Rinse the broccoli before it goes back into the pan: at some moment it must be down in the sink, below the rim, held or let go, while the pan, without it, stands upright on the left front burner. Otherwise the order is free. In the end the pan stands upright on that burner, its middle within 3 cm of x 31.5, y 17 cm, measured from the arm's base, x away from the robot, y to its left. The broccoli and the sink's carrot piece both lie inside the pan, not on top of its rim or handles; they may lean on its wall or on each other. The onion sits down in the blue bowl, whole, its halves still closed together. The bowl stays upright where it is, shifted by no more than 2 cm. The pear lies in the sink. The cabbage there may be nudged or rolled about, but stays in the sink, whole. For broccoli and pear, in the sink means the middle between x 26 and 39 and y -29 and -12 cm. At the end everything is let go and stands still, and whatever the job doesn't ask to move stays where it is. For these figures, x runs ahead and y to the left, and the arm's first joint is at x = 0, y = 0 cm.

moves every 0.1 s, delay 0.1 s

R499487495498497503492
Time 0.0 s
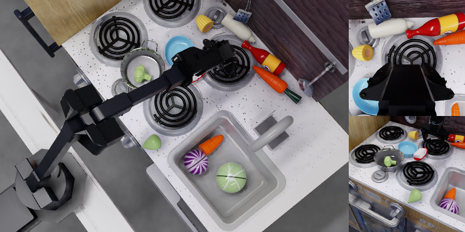C579 R521746331519594528435490576056

R499474487496495504492
R499474471496486503495
R497479455497478503500
R497493436496475504505
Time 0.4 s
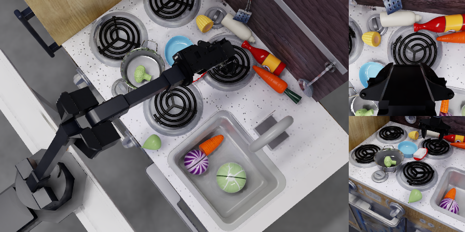C579 R518738324506597525420490559048

R495505426495473505506
R493515426494474505500
R492520428494474504500
R491521438494477503500
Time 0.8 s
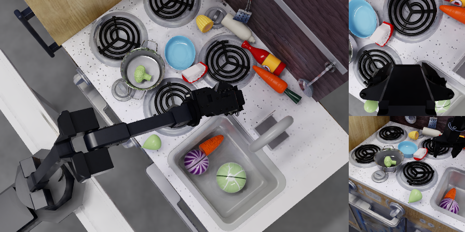C579 R515743298490598517403487518054

R491521446494481503500
R494520462496488502500
R496521473497493501500
R498513484498496500500
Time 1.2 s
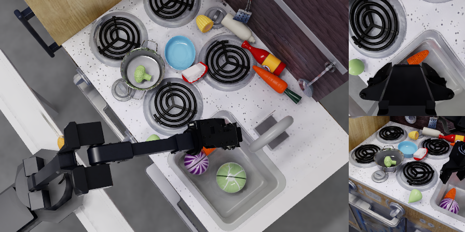C579 R513749284485598509401485498054

R498508490
R499504493
R499504493
R499504493
R500504493
R500503493
R500503493
R500503493
R500504493
R500503493
R500503493
R500503493
R500504493
R500503493
R500503493
R500503493
R500504493
R500503493
R500503493
R500503493
R500504493
R500503493
R500503493
R500503493
R499505490499499500500
R499507488499497500500
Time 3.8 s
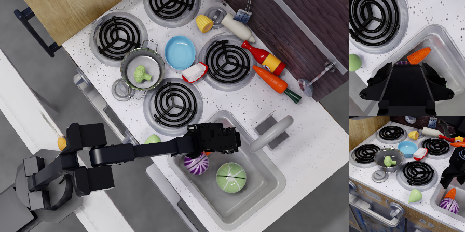C579 R512750283484598508401484497054

R499507489
R498507488498498500500
R498508487498497500500
R498507489
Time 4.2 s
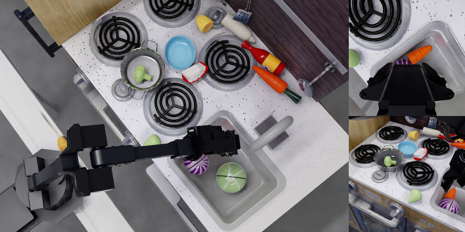C579 R512752281484598506402484493054

R498508489498498500500
R498509488498497500500
R498508489
R498508489499498501500
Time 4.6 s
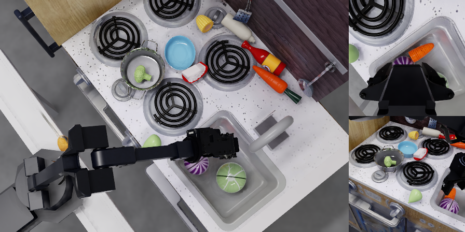C579 R512753280483598505402484491054

R498509488498498500500
R498508489
R497509490498498501500
R497509490498497501500
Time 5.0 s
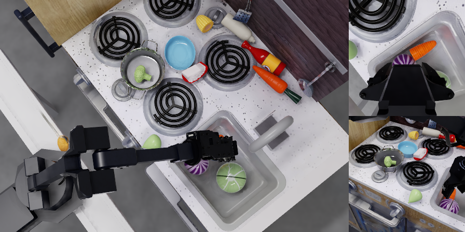C579 R511755278483598503402483489054

R498509490
R498509491
R498510491498499501500
R498509492
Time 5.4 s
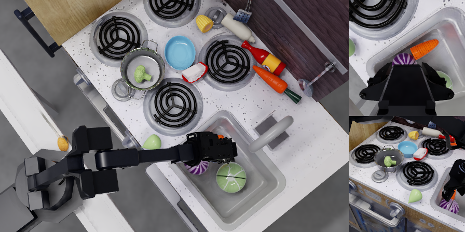C579 R511757277482598502402482487054

R497510493
R498510493498498500500
R497510493
R497510493
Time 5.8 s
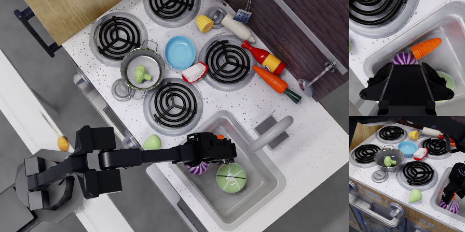C579 R511759276482598500403482487054

R497510494499499501500
R497509494
R498509494498499501500
R499510494
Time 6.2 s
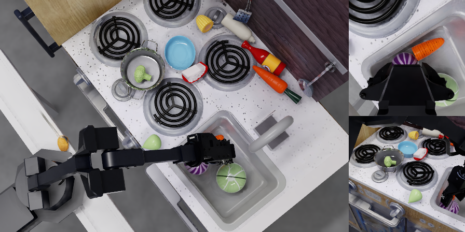C579 R510762276480598499403480487054

R499509495
R499509496
R499510495499499500500
R498510495
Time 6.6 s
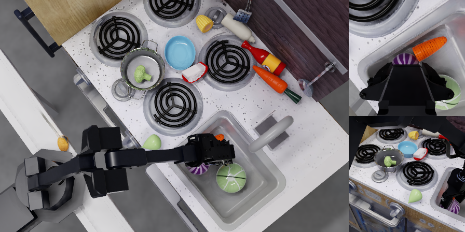C579 R510764276480598499403480486054

R498509495
R498511495
R500500500500500500500
R500500500
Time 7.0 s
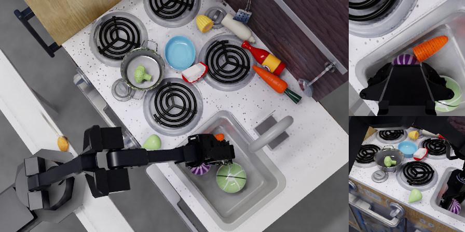C579 R510765276480598499403480487055

R500503498
R499503497
R499504497500500500495
R499504497500500500495
R499503497499499500492
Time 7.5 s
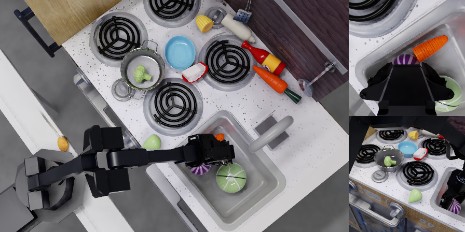C579 R510765276480598499403480487053

R498503497499499500495
R499503497500500500492
R499503497500500500495
R499503498500499500495
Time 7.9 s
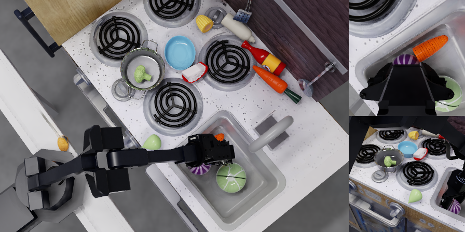C579 R510765276480598499403480487052

R499503497500499500506
R499503497
R499502497
R499502497
R499503497
R500503497
R500502497
R499502497
R499503497
R499503497
R499502497
R499502497
R500503497
R500503497
R499502497
R499503497
R499503497
R499503497
R499502497
R499503497
R499503497
R499503497
R499502497
R499503497
R499503497
R499492498491498502500
R499482498482496504500
R504464505479496502500
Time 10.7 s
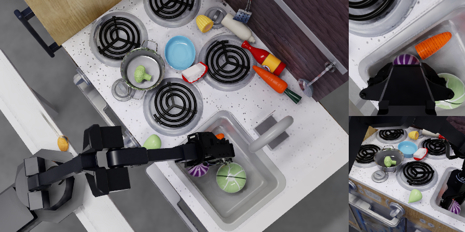C579 R509762274475596486404474491052

R508451513480499500500
R507447525487506497500
R505446534493513495500
R499455544498519494500
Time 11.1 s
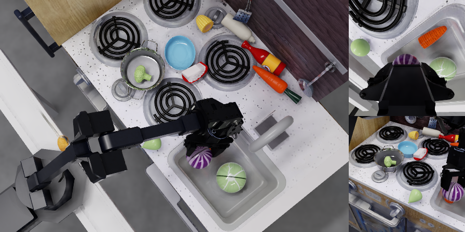C579 R510742283470590468405472509052

R495464552501523493500
R489475557503524494500
R487483560504524493500
R484490561503524493500
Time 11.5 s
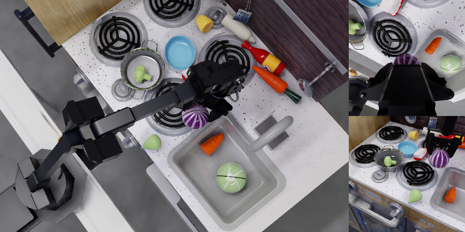C579 R506731304469593482414480547052

R484494562504525492500
R484501560504524490500
R485507558503523489500
R488514544503517488500
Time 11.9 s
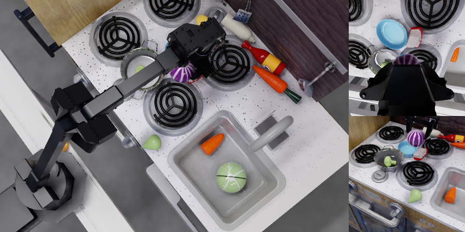C579 R499729328477597497439488578052

R493521531503511486500
R496526514501505488500
R498529502500500490500
R499524498500499493500
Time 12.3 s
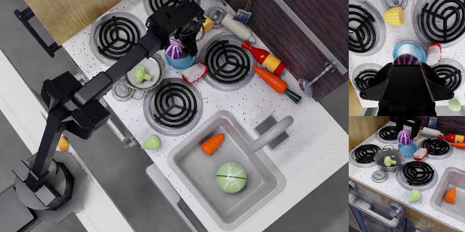C579 R497740337493600503446494584052

R500516497500499496500
R501507498500499497500
R501502498
hold
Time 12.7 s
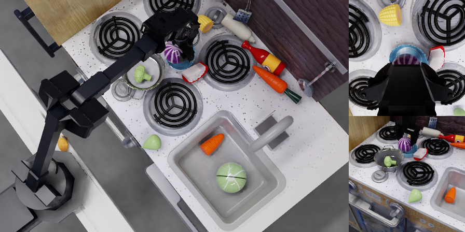C579 R497744337496600502446496584052

R502500499
R502500499
hold
hold
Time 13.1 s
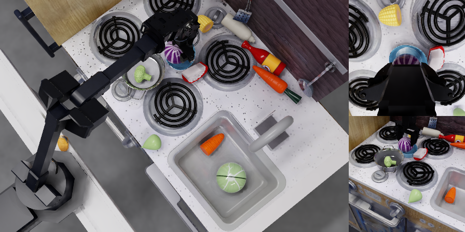C579 R497744337497600502446496584052

hold
hold
R500499499500500500514
R500500499500500500505
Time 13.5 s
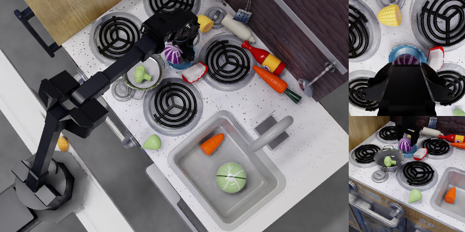C579 R497744337497600502446497584053

hold
hold
hold
hold
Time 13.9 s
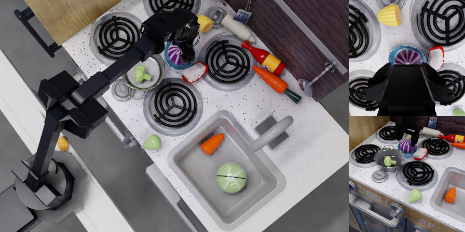C579 R497744337497600502446497584056

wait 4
R497485500499498500500
R494470499498495499500
R477467495498484498500
R461471494499473498500
R445485490499466499473
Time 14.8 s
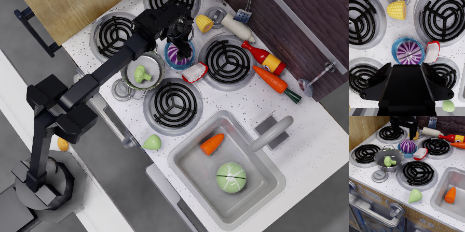C579 R490734334499600499430500571056

R438498489498463498473
R447507490498469498485
R458512494499475498500
R475519496499485498500
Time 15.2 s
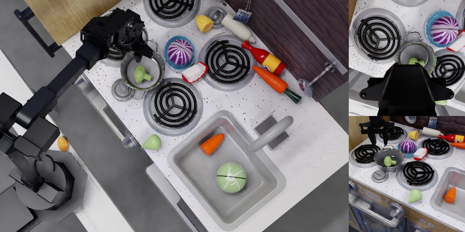C579 R470736329502600497406503534029

R486524498499491499500
R494516499499496500500
R497506498
R499503499
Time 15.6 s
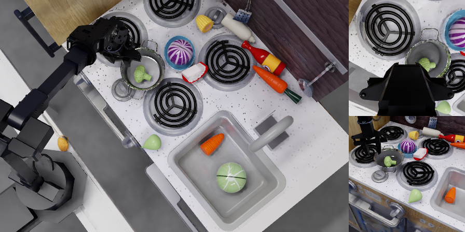C579 R466741329504600498404505527029

R500503499
R500502500
R499502500
R500503500
R500502500
R500502500
R500503499
R500502500
R499502500
R500503499
R500502500
R499502500
R500503499
R500502500
R499502500
R500503499
R500502500
R499502500
R500503499
R500502500
R499502500
R500503499
R499512498499499500500
R498521497498498499500
R498525496497498500500
R499523498
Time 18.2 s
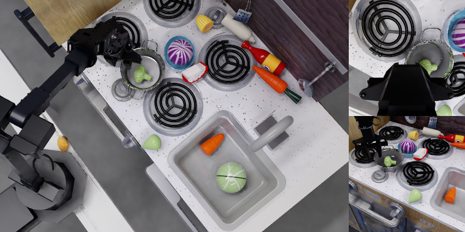C579 R466746328506600497403506525029

R500515498498500500471
R499507498498500500471
R499503499499500501485
R498503500499500501492
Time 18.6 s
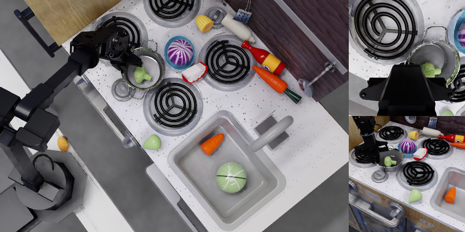C579 R467749328507600496403508525009

R499503500499500501492
R499503500500500501492
R499503500
R498503500
R499503500
R499503500
R499503500
R499503500
R499503500
R499503500
R499503500
R499503500
R499503500
R499503500
R499503500
R499503500
R499503500
R499503500
R499503500
R499503500
R499503500
R499503500
R499503500
R499503500
R499503500
R499503500
R499503500
R498492501499499499492
R498481501499499496492
R492478509500496497492
R486476517503493498492
R480482525504491500492
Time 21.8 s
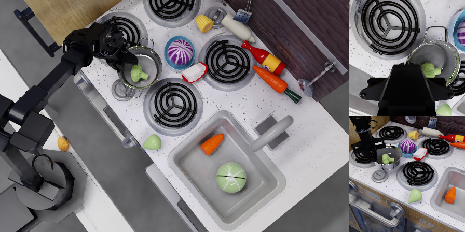C579 R464744329509599495403510520008

R476486530504490501492
R475492530503491502492
R475498528503491502492
R482507520501493502492
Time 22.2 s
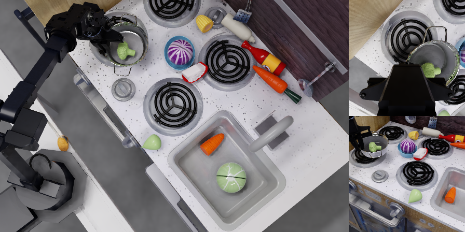C579 R455740339510600502401509509008

R488514513500495502492
R494517507498498500492
R498517504498500499492
R499511503
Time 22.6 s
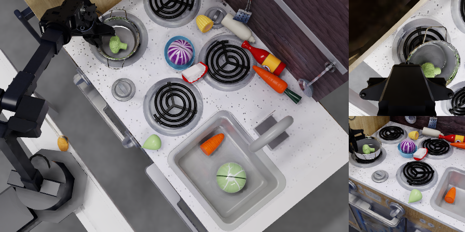C579 R452746342508600500400508504008

R500504502
R501501502
R500501502
R500501502
R500501502
R500501502
R500501502
R500501502
R500501502
R500501502
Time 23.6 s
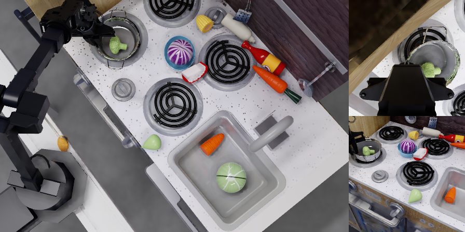C579 R452746342509600499400509504008

hold
hold
R500501501499500500517
R500501501499500500517
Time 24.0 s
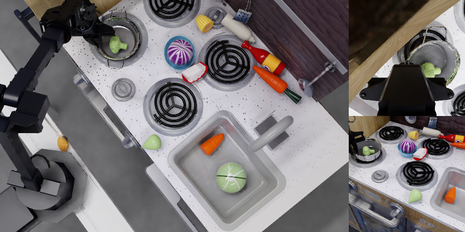C579 R452747343509600500400509504011

R500500500500500500513
hold
hold
hold
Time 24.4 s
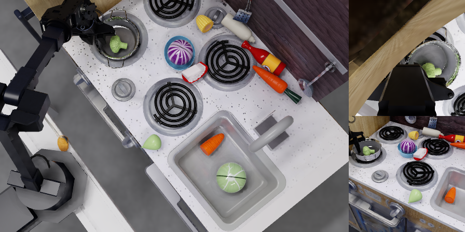C579 R452747343509600499400509504024

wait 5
R501490499502500502500
R502480499503500504500
R505471498505511505500
R510466497506522505500
R514476496504530502526
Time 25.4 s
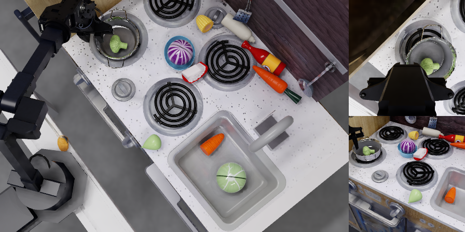C579 R452739342504600502401503516024

R515489496501533501526
R511497497499524501514
R509499498499517500500
R506499498499509500500
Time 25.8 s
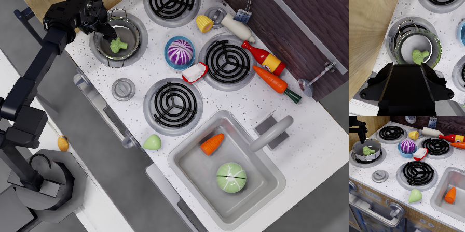C579 R455735342504600503414502551050

R504500499
R504501499
R503501499
R503501499
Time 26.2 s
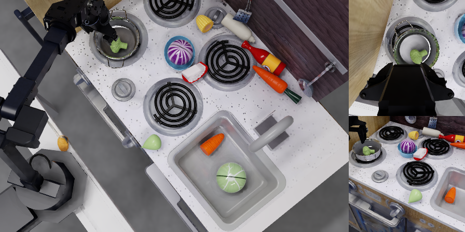C579 R455735342504600502415502552050

R503501499
R503501499
R503501499
R503501499
R503501499
R503500499
R502500499
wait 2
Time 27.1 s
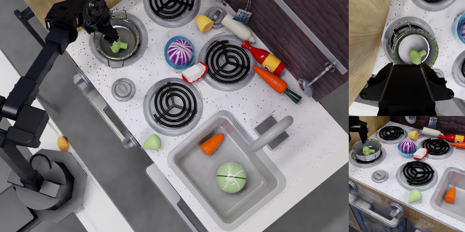C579 R456735341504600502415502553050

hold
R504496499499512500500
R507493499498522500500
R511497499496535501500
R513504499494546502500
R512515498492545505500
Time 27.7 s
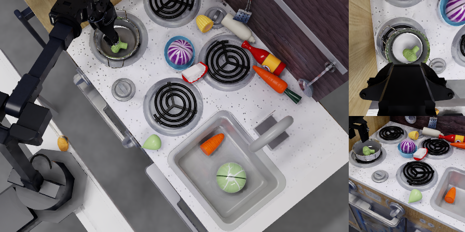C579 R459734341502600494452506588050

R509524497490543507500
R504528497490527508500
R501529497492511508500
R498525498494505507500
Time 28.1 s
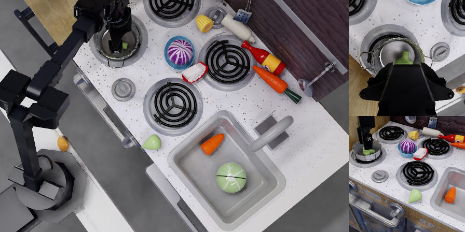C579 R462743341489598483490516598050

R498521498496502506500
R498512499498501504460
R499504500499501501460
R499500501500500500464
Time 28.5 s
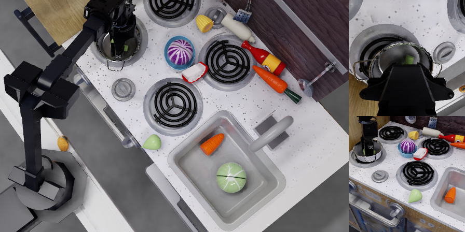C579 R461748340484596479492520598036

R499500501500500501465
R499501501500500501465
hold
hold
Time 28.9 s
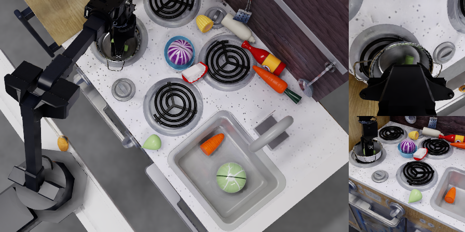C579 R461748340484596479492520598036

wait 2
R500486501502500500490
R501472501503500499490
R509467494506499498490
R516466487509498497490
R526478469508497497490
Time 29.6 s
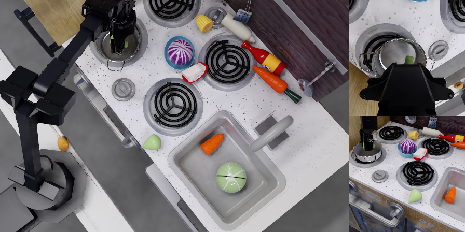C579 R464738339486598485490514598036

R534490453507497497490
R539499445506499497490
R541502442506499497490
R539507441506499497490
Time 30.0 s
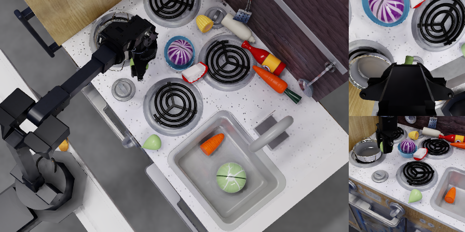C579 R478738320488599492482505598036

R538510441505500498490
R538514440504500498490
R538516441505500498490
R536519442505500499490
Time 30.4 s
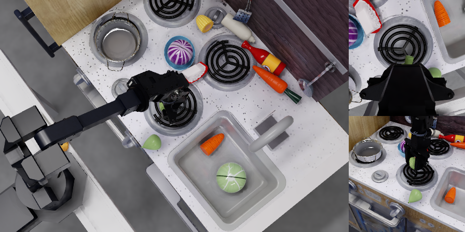C579 R493742299493600500475498597036

R535522442505500499490
R531530446506501500490
R528535451506501500490
R519534467506502499490
